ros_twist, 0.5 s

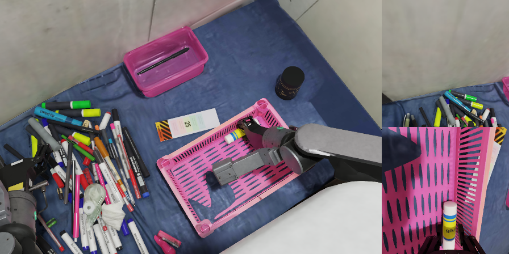R 322 -226 28, 53 0 -85, 85 -1 53, 25. L 462 206 221, 79 -14 -59, -17 -99 1, 70. Camera 124 51 900, 30 -19 -94, -54 -84 0

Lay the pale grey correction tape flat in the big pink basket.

right_twist: {linear: {x: 0.001, y: 0.001, z: 0.065}, angular: {x: 0.00, y: 0.00, z: 0.00}}
right_gripper: {position: 0.023}
left_twist: {linear: {x: 0.000, y: 0.000, z: 0.000}, angular: {x: 0.00, y: 0.00, z: 0.00}}
left_gripper: {position: 0.070}
